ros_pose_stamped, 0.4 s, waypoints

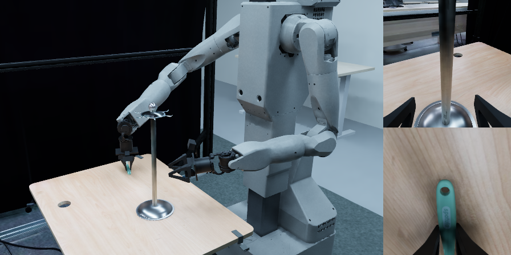R 602 -299 13, -2 1 -100, 93 -37 -2, 17. L 597 100 167, 86 -49 -14, -50 -87 0, 63. Base. Camera 1197 1146 775, -52 -78 -34, -84 55 0
right_pose: {position: {x: 0.6018, y: -0.2989, z: 0.0125}, orientation: {x: -0.828, y: -0.561, z: 0.003, w: 0.010}}
right_gripper: {position: 0.0166}
left_pose: {position: {x: 0.5967, y: 0.1002, z: 0.1671}, orientation: {x: 0.730, y: -0.195, z: 0.633, w: 0.169}}
left_gripper: {position: 0.0631}
base: {forward: 0.0000, left: 0.0000, turn_left: 0.000}

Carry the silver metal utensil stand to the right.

right_pose: {position: {x: 0.6054, y: -0.2846, z: 0.0562}, orientation: {x: -0.828, y: -0.561, z: 0.005, w: 0.007}}
right_gripper: {position: 0.0000}
left_pose: {position: {x: 0.6225, y: 0.0853, z: 0.1670}, orientation: {x: 0.735, y: -0.191, z: 0.629, w: 0.164}}
left_gripper: {position: 0.0629}
